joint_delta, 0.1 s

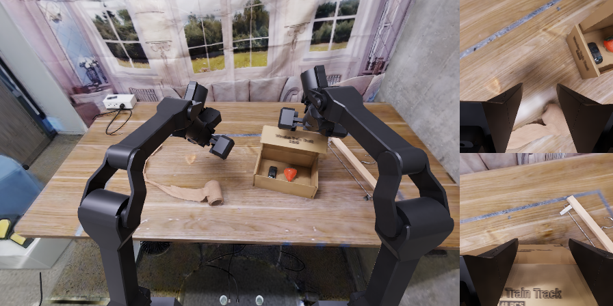R joints 10 110 105 -50 15 20, 493 -201 201, 60 -15 -79, -24 -97 0, 69. L joints -14 113 102 -51 10 18, 465 101 150, 41 -29 -87, -57 -82 0, 46. Camera -47 26 653, 69 3 -72, 2 -100 -2

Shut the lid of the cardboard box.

R525422364526502530500 L503501503497501504499
